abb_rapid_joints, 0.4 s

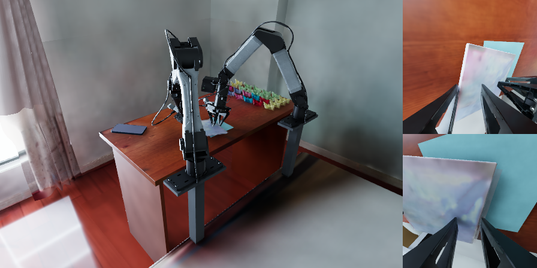R joints 37 120 69 -32 -17 45, 273 -39 36, -9 30 -95, -13 -95 -29, 40. L joints -28 115 64 -27 20 -31, 308 81 55, 1 -39 -92, 1 -92 39, 41. Camera -544 744 657, 66 -55 -52, -64 -76 0
T_ROB_R: MoveAbsJ [37.3,120.4,69.1,-32.1,-17.3,44.7], vmax, fine, tool0;
T_ROB_R: g_MoveTo 40.2;
T_ROB_L: MoveAbsJ [-28.0,114.6,63.7,-27.2,20.0,-30.9], vmax, fine, tool0;
T_ROB_L: g_MoveTo 40.8;

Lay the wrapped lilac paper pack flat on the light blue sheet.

T_ROB_R: MoveAbsJ [31.0,114.8,65.1,-28.6,-24.6,34.5], vmax, fine, tool0;
T_ROB_R: g_MoveTo 39.5;
T_ROB_L: MoveAbsJ [-34.9,119.0,71.3,-22.3,19.7,-39.8], vmax, fine, tool0;
T_ROB_L: g_MoveTo 40.3;
